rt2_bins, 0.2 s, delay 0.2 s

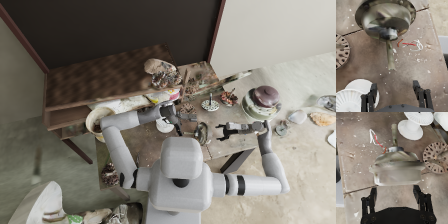R 380 -250 152, 8 79 -60, 97 7 23, 70. L 377 -6 180, 5 -35 -94, -99 -11 -1, 68. Camera -192 46 1324, 52 3 -85, 7 -100 1

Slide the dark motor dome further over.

0 133 129 108 135 139 120 2 129 117 122 128 128 128 12
